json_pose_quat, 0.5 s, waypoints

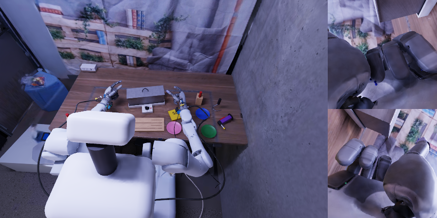R 653 -173 150, 47 88 -5, -80 45 41, 95, tips -64 -111 240, -62 -224 237, -19 -135 144, 4 -133 147, 21 -137 140. L 655 203 170, 37 -92 9, 84 30 -46, 94, tips -94 112 214, -99 227 212, -35 142 113, -14 141 109, 7 145 107. Camera -238 -211 1100, 60 6 -80, 10 -100 0
{"right": {"position": [0.653, -0.173, 0.150], "rotation": [0.505, -0.235, 0.686, 0.469], "gripper": 0.095, "thumb": [-0.064, -0.111, 0.240], "index": [-0.062, -0.224, 0.237], "middle": [-0.019, -0.135, 0.144], "ring": [0.004, -0.133, 0.147], "little": [0.021, -0.137, 0.140]}, "left": {"position": [0.655, 0.203, 0.170], "rotation": [0.496, 0.233, 0.634, -0.546], "gripper": 0.094, "thumb": [-0.094, 0.112, 0.214], "index": [-0.099, 0.227, 0.212], "middle": [-0.035, 0.142, 0.113], "ring": [-0.014, 0.141, 0.109], "little": [0.007, 0.145, 0.107]}}

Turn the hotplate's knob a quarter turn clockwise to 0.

{"right": {"position": [0.574, -0.092, 0.160], "rotation": [0.314, -0.427, 0.783, 0.326]}}
